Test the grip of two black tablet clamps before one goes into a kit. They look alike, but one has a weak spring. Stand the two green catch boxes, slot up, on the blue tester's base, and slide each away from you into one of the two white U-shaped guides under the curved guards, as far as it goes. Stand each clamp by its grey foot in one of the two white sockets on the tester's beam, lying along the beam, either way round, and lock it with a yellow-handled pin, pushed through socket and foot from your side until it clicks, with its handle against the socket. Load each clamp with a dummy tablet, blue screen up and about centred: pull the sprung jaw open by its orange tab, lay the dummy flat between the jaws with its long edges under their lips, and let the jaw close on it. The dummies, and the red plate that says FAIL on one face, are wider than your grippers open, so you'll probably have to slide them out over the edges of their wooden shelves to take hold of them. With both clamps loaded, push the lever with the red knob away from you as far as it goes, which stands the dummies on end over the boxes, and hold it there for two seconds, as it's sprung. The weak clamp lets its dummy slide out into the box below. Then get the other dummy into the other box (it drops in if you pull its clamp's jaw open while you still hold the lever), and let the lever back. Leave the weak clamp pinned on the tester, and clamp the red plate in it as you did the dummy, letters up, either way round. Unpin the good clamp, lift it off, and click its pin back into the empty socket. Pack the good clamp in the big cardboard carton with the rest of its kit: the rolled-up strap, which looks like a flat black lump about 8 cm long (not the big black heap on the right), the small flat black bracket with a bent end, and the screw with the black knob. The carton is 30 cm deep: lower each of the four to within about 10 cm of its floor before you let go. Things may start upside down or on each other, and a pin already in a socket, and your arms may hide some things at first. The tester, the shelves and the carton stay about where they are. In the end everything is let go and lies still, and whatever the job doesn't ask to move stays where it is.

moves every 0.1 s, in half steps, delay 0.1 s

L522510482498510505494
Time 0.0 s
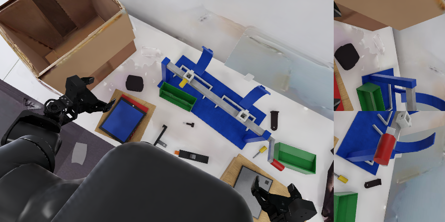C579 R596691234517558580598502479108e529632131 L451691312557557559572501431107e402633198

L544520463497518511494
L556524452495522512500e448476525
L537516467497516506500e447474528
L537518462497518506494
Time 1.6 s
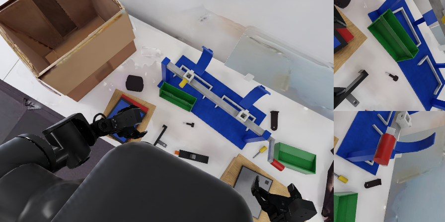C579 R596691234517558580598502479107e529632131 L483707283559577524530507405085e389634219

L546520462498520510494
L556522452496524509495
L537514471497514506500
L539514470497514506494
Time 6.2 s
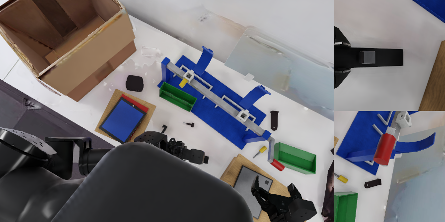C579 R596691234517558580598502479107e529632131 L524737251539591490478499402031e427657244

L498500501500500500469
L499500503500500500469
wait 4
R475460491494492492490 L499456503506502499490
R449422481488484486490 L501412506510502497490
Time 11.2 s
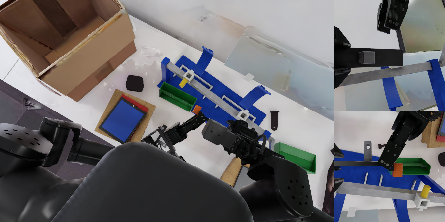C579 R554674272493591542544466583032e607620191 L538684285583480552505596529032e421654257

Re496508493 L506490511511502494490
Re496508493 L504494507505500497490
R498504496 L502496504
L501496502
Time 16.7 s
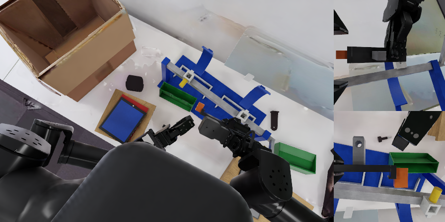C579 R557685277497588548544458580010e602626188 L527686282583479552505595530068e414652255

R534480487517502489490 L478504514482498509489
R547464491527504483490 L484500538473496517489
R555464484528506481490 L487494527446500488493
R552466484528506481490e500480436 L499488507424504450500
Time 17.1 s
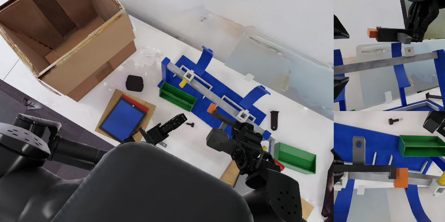C579 R566679275508578562540441570010e605622177 L521689286583497556498600509057e406647258

R547470486528506481490e494486442 L502490499416504440500
R541476487528508481490 L497494506418502444500e481492490
R534480491527508479490 L496494505417504442500e491498487
R529484496527506479490 L494502506417502442500
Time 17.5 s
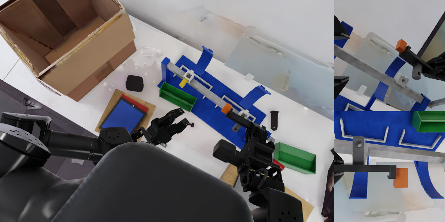C579 R576671274522560577532421552010e604619167 L522687286583497555537578450057e402645258

R522494499527506479490 L496504505418502444500
R517498502527508479490 L498504501418504444500
R506504506526508481490 L498504501416504445500
R503506510526508481490 L499504498416504445500
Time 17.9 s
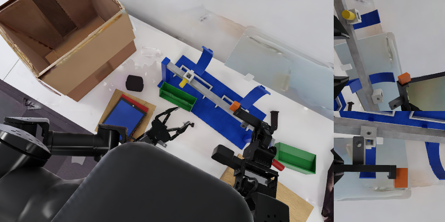C579 R581668275534537586521407531010e601623164 L521687287583496556556512418057e404647256

R501508511527508479490 L491504514441496475494e493500479
R500508513527510479490e448560500 L485504531466490509494e464478501
R497510515525510480490e442560501 L481494546471488518491
R499508514527510479490 L482490548471490518494
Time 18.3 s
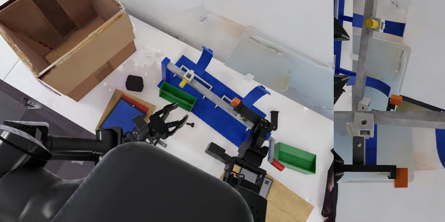C579 R581668278544512589507401510010e593633165 L519688292580510560560473425051e402646254

R499506507516504487490 L493490524484496508500
R501506502 L494486523488496507493
L490498528481494512494
L490490532485494510500
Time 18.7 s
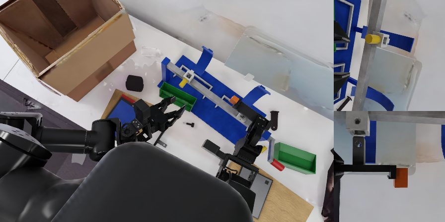C579 R581669280547501589500400501010e587639166 L517688298575527561566467433043e398642259

L496492518494496506500
L498494513494498506494
L494500514490498507494
L494494519493496504500
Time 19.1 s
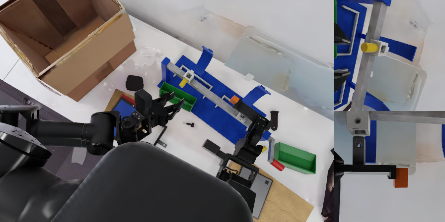C579 R581669280547500589500400501010e587639166 L515688302571536560570466437039e396639263

L496496514493496504500e496496502
L497498511494498506500
L495498512494498506500
Re492504493 L495500512494498506500
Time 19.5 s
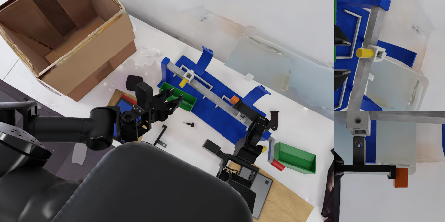C579 R581669280547500589500400501010e587639166 L515687305569541560573465441036e395638265

Re490504494 L497496511
L498498505
hold
hold
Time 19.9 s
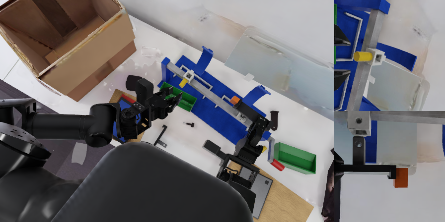C579 R581669280547500588499400501010e586639165 L514687307567544560574465442036e395637266

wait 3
R500504500500502500504 L513500520
R501508502 L526500541498498501500
R503506501 L520494534
L519494528
L521500527
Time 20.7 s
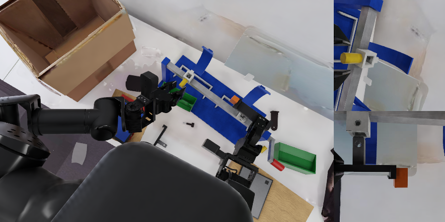C579 R581670280547500588499400501010e585640165 L517687312567545560574465443036e398639268

L518496522
R500508500 L507496510
R500514500
R500520500
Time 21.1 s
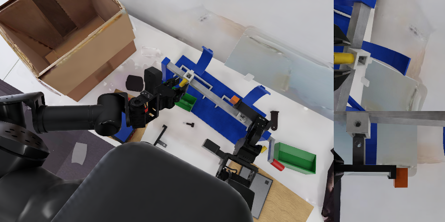C579 R582671280547500588499400500010e585640165 L520687316567544560574465443036e400640269

R500518500
R500516500
R500512500
R500512500
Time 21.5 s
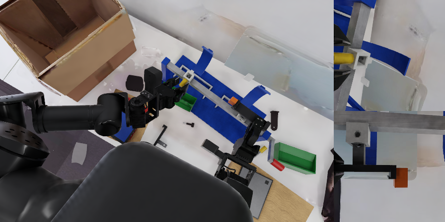C579 R581674280547500588499400500010e584641165 L520687316567544560574465443036e400640269

R500512500
R500512500
R500510500
R500506500
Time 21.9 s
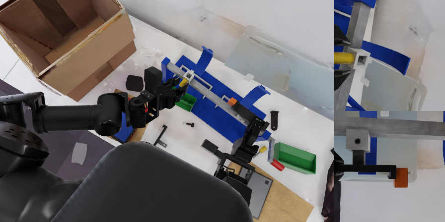C579 R582677280547500588499400501010e583642165 L520687316567544560574465443036e401640269

hold
hold
hold
R499500498502500499522 L500500500500500500463
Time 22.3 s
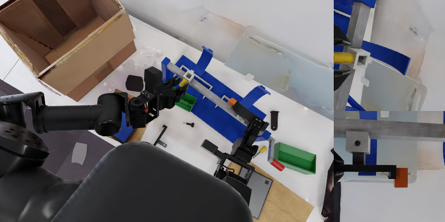C579 R582677280547500588499400501010e583642165 L520687316567544560574465443036e401640269

R499500498502500499522 L500500500500500500463
R500502500498500501516 L500500500500500500476
L500500500500500500483
L500500500500500500483
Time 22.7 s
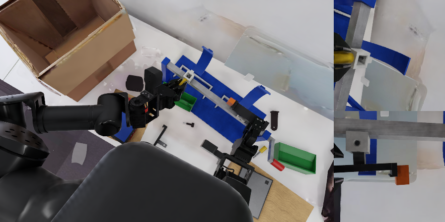C579 R581677280547500588499400500031e582642165 L520687316567544560574465443017e401640269

L500500500500500500483
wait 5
R488502473 L497500495
R474502446501498502500 L494500492
R468508440 L493500490
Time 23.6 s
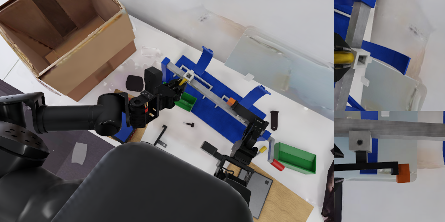C579 R580677277547499588499400500031e583641163 L520687315567544560574465443017e400640269

R479526443497492511500 L487500484
R488542443494486519500 L484500479
R501540450492488515500 L484502479
R508544460491486518500 L479502473
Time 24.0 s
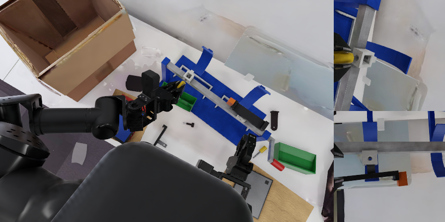C579 R576682266541506591508400503031e585635155 L518686313567544560574465443017e398639268

R512552462493482524500 L471502463
R516538471495488516500 L478502471
R522538473494488519500 L491502462499500498490
R523548467493484529500 L501500445497500495490
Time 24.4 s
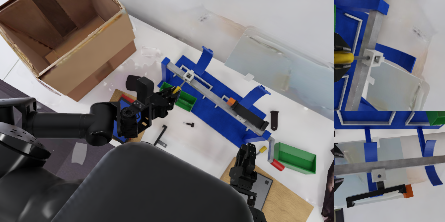C579 R577691259528516595524403509031e591626151 L514686307567544560574465443017e395637266

R528532476494492514500 L502506456
R528518485495496512500 L524504465494500497490
R527518486493496522500 L548500463494500492490
R540524481492496523500 L562500454493500490490e541544458
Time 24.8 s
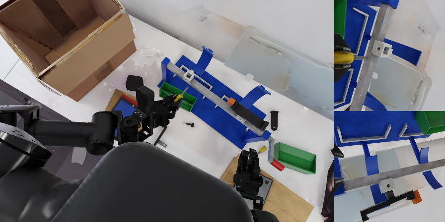C579 R581698254519524595538409515031e596620151 L517687299568543559573460444018e397640262

R543518486493498522500 L558502456493500490490e542542455
R548514488493500522500 L555502455493500490490
R548510493492502523500 L554504458494500492490
R551506493492504523500 L557504454491500491490
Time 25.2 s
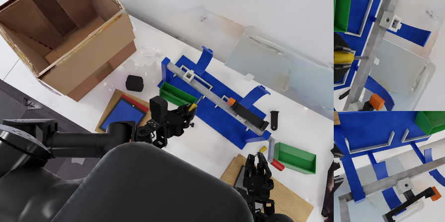C579 R589702251512533594553418521031e600614152 L530686290571541557570453446018e406648254

R553500497493504522500 L558502456493500490490
R554502496491506521500 L558502456493500490490
R555500498491508521500 L558502456493500490490
R552496500492508520500e505486497 L559500457493500490490e550520453
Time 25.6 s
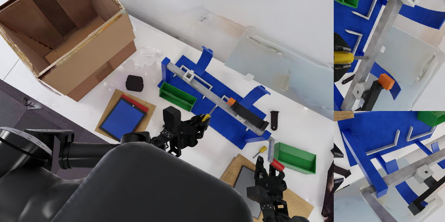C579 R598703250509541591568431525031e603610152 L542687281574539555567445450018e416654248

R552496500492508520500e504488498 L558500456494500492490e550518453
R548500497491510521500 L555504455492500493490
R544502497488510520500 L555504455491500491490
R539500502487510518500 L556502457493500490490
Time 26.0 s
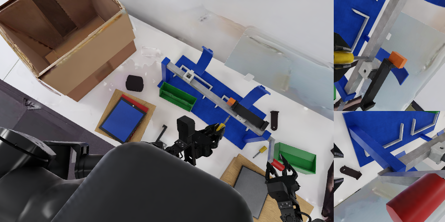C579 R608704249507550587579445525031e604607153 L554686273577537553563438453018e426657240

R542502503485516519500 L533502473495500496490
R545504503480520522500 L510504488
R537506505478520523500
R533502507479520520500 Le500500521
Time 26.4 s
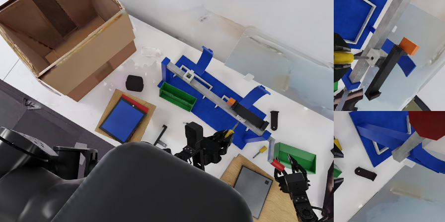C579 R616706248508563577590462521031e606603154 L560686269578536551561435454018e432658237

R524506507478520518500 Le500500525
R521506509477522517500
R513508511476522515500
R510508515476522515500
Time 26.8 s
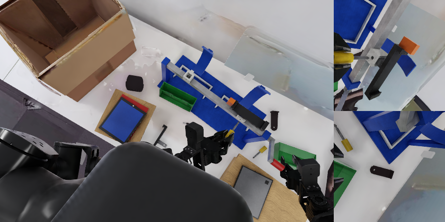C579 R621709248510578562597478511031e607602156 L560686269578536551561435455018e432658240

R506508515476522515500
R507506517475522513500 Le499500519
R505508518474522511500 Le500500521
R506508520476524510500
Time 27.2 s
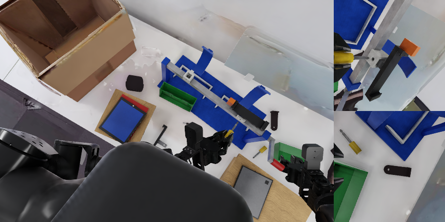C579 R621713248510590542599490499031e607607161 L560687269577537552561435455018e432658241

R506508520474524511500
R507508517474524511500
R507506521479522511500e486554564
R507506517482518509500e486544559
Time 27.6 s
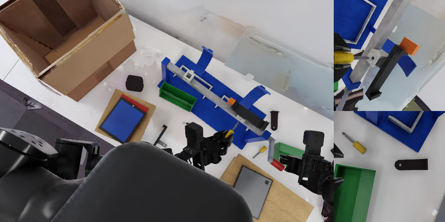C579 R622716248507598521599497483031e606618171 L560687268578536551561435455018e432658243

R506506515485516506500 Le500500518
R504506512485516506500 Le501500520
R501508511484516508500
R503508510482516509500
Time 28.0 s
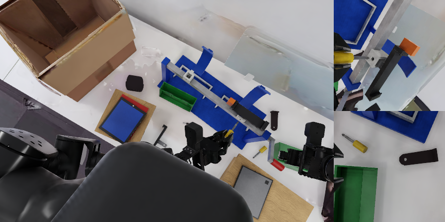C579 R622718249503600507596499473031e603625182 L560687269578536552561435455018e432658245

R503504510489510506500
R500500509e507490517
Re510488502
R505500497
